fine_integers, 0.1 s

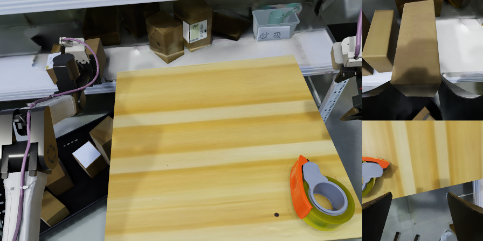R 411 -287 310, 22 63 -75, 97 -3 25, 86. L 720 387 92, 96 7 -25, 7 -100 -2, 52. Camera -2 -3 794, 59 8 -81, 5 -100 -6
41136,-28693,30959,-18448,-19577,-9328,8636,72005,38728,9240,-24438,-684,-18838,5198

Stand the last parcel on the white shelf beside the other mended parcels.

41125,-28681,30944,-18438,-19582,-9315,8697,72887,39712,8456,-24431,-1134,-18822,1288
